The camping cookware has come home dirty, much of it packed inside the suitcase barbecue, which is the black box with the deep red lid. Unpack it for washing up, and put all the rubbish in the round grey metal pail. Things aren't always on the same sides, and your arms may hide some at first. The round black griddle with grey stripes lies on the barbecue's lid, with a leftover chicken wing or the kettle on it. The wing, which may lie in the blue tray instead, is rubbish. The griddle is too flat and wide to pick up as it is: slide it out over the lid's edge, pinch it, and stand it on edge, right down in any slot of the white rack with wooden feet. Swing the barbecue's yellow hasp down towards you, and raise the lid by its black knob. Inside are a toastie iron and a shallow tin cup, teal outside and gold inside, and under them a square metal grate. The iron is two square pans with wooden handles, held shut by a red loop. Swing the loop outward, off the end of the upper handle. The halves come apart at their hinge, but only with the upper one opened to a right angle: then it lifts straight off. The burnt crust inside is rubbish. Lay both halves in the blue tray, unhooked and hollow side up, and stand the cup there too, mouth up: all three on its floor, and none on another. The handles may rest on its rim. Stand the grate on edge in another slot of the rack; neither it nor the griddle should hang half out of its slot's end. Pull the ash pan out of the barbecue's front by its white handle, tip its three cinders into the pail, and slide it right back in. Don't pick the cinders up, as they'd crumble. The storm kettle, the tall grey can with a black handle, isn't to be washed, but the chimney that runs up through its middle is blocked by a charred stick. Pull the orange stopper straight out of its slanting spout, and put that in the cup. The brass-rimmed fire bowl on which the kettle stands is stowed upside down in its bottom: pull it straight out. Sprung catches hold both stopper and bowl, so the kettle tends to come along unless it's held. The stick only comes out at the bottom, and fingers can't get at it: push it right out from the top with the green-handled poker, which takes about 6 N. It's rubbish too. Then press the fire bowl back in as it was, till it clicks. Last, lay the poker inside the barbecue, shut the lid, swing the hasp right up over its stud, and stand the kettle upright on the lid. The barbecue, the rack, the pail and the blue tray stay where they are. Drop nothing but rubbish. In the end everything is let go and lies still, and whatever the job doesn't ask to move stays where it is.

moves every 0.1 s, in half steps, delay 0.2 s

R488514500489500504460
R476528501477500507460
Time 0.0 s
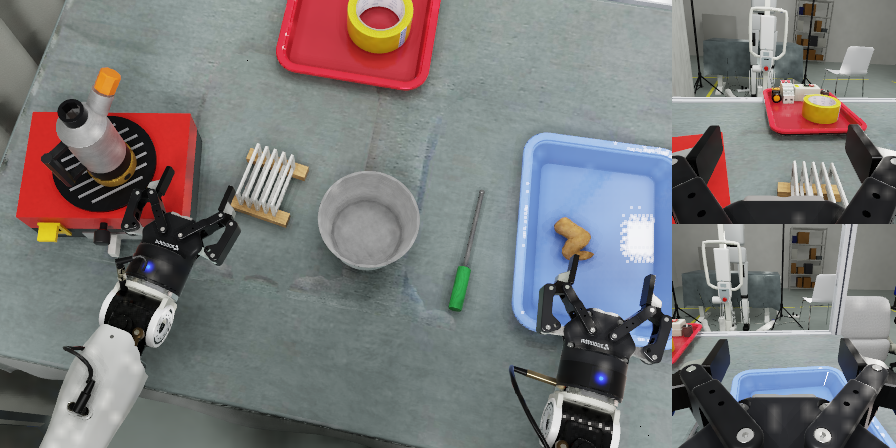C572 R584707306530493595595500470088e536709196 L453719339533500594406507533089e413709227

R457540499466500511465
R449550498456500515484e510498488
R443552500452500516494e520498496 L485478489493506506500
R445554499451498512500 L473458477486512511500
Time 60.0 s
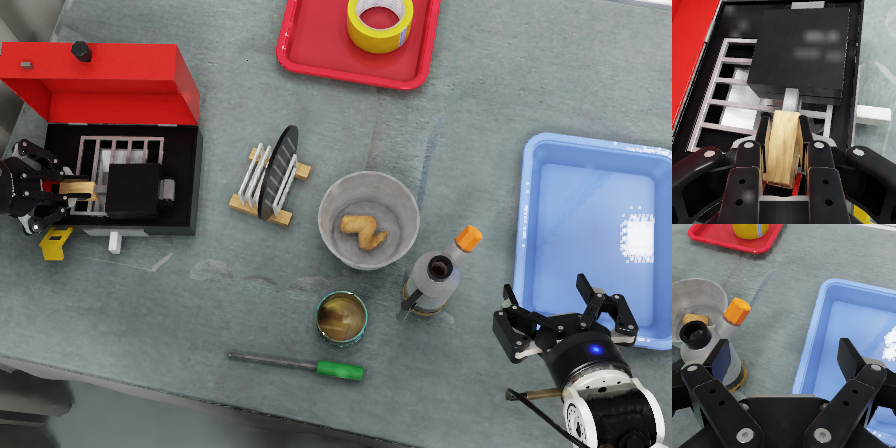C572 R561708299491556583599501510087e592677196 L404742341564572528481480596024e381661277

L509458502503500532490
L511452504501500536490
L515450505502502538490
L519450504501502536490e493448507
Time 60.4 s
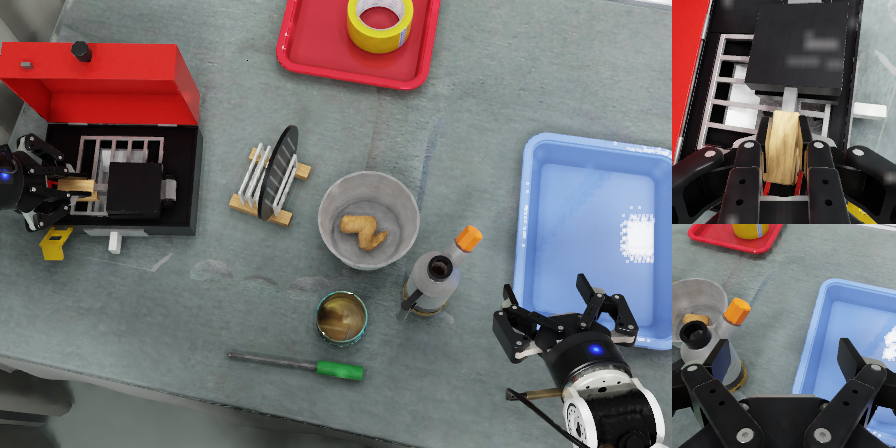C572 R561708299491556583599501510087e592677196 L405738340548584527486477596023e375653276

L525452503503500536490e503452516
L528454507504502538490
L532458506502502538490
L536460505501502536490
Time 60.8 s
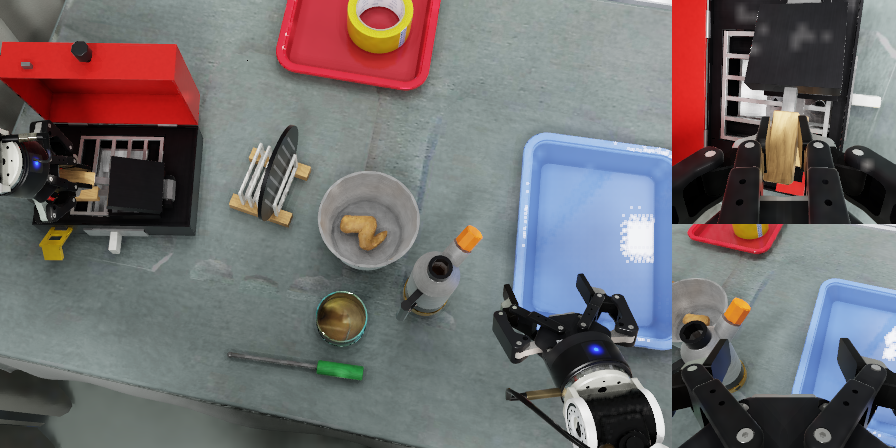C572 R561708299491556583599501510087e592677196 L408730340521594527493474596023e374644277

L540464504501502536490
L539468502502502538490
L543472501500502539490
L546474503499502537490
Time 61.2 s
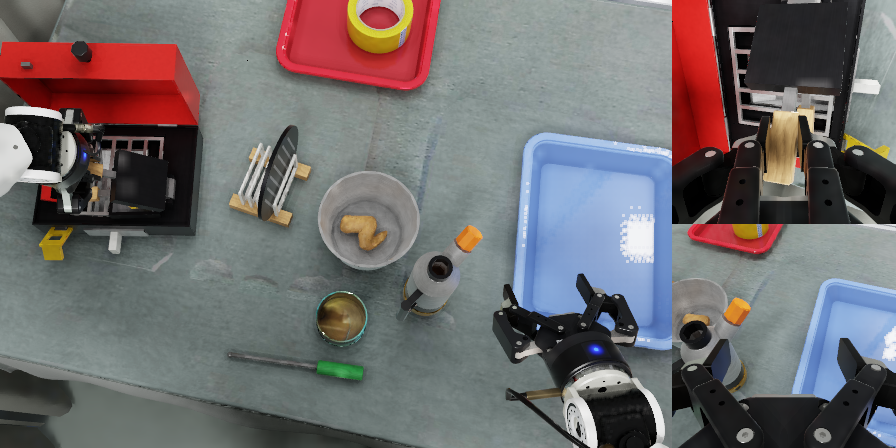C572 R561708299491556583599501510087e592677196 L413723341493596528501472596023e380641283

L547478502502502538490
L546480503502502538490
L547486501500502539490
L547488502500502539490e603492536
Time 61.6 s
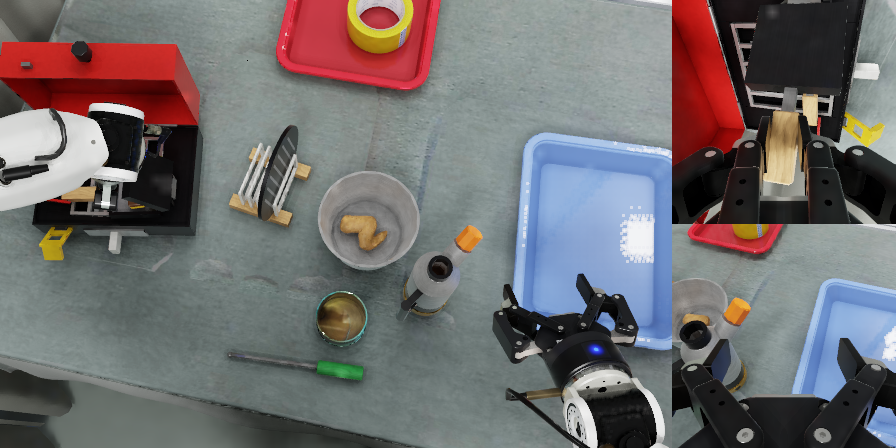C572 R561708299491556583599501510087e592677196 L421718341466590528509474596023e394640291

L549492502500502539490e613492532
L547490502500502541490
L545496501501502536490
L540504498501502533490
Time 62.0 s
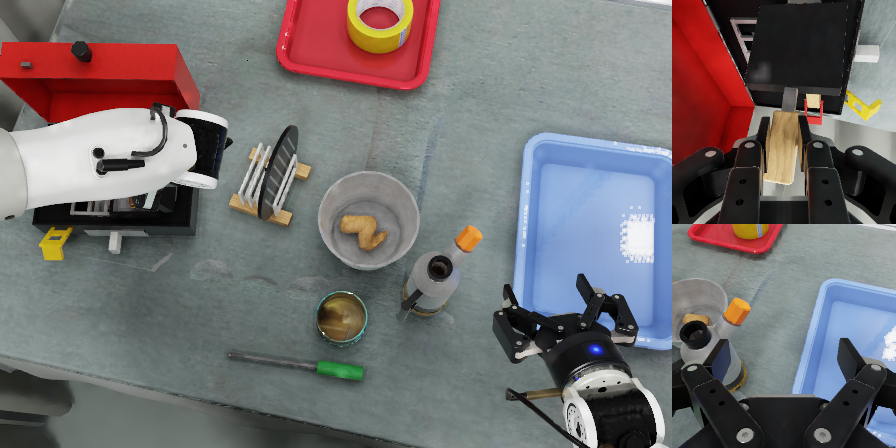C572 R561708299491556583599501510087e592677196 L429716341442577527516478596023e413639298

L522504498500502518490e562504502
L508504498e529492500
L498486502
L500476500
